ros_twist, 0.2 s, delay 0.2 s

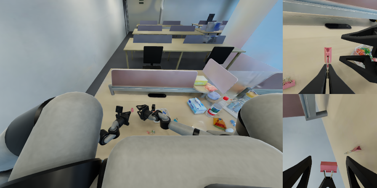R 454 85 123, 63 71 -32, -33 -13 -94, 53. L 416 149 129, 83 -49 -29, -42 -87 26, 4. Base. Camera 63 60 690, 71 0 -71, 0 -100 0

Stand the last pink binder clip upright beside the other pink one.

right_twist: {linear: {x: 0.006, y: -0.104, z: 0.020}, angular: {x: -0.38, y: -0.33, z: 0.48}}
right_gripper: {position: 0.054}
left_twist: {linear: {x: 0.003, y: 0.059, z: -0.027}, angular: {x: 0.53, y: 0.43, z: -0.24}}
left_gripper: {position: 0.001}
cmd_vel: {linear: {x: 0.000, y: 0.000}, angular: {z: 0.00}}
